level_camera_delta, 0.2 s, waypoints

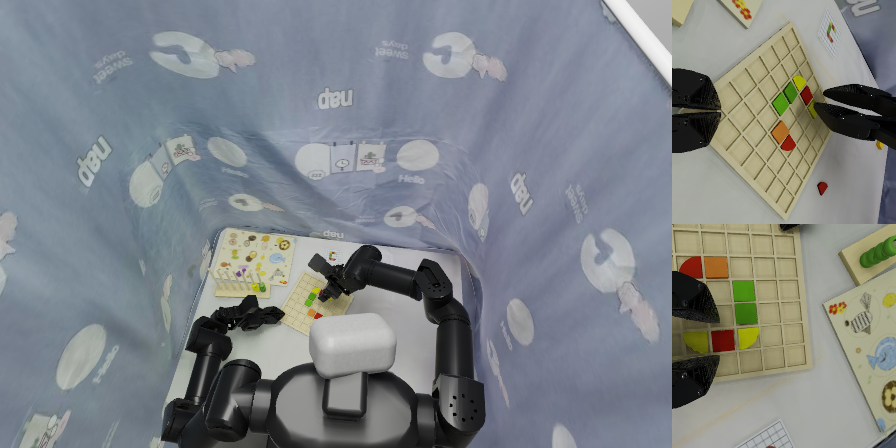R -27 1398 558, -30 93 19, 54 0 84, 33. L -185 1423 479, 74 61 28, 35 1 -94, 0. Camera 1438, 1 85 52, 100 -1 0

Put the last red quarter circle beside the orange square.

R505491488495517494501 L498505498499499501500
